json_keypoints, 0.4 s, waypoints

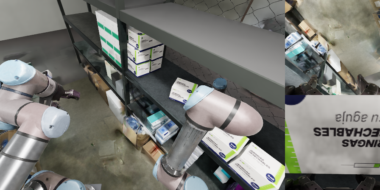R 578 -645 140, 23 -41 -88, 86 50 -1, 88. L 371 333 424, 49 -1 -87, -1 100 -2, 87. Camera -96 -9 931, 70 -5 -72, -3 -100 3
{"right": {"points": [550.3, -595.4, 245.8, 531.7, -671.9, 140.5, 624.6, -617.6, 139.6]}, "left": {"points": [312.7, 334.1, 529.3, 370.3, 386.4, 423.4, 371.5, 279.3, 425.4]}}

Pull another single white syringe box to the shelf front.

{"right": {"points": [538.3, -561.0, 246.6, 526.3, -638.8, 141.3, 614.2, -576.8, 140.4]}}
